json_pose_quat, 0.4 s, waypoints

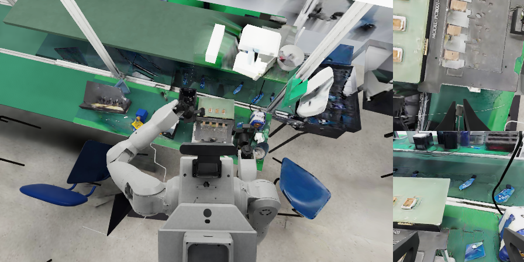R 444 -247 191, 94 2 -34, 2 -100 0, 90. L 469 52 200, -3 -41 -91, -100 -3 5, 8. Camera 8 28 1436, 30 1 -95, 1 -100 -1
{"right": {"position": [0.444, -0.247, 0.191], "rotation": [0.006, -0.818, -0.007, -0.575], "gripper": 0.090}, "left": {"position": [0.469, 0.052, 0.200], "rotation": [0.163, 0.705, -0.677, 0.133], "gripper": 0.008}}

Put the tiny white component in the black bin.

{"right": {"gripper": 0.089}, "left": {"position": [0.538, 0.055, 0.206], "rotation": [0.153, 0.699, -0.691, 0.104], "gripper": 0.000}}
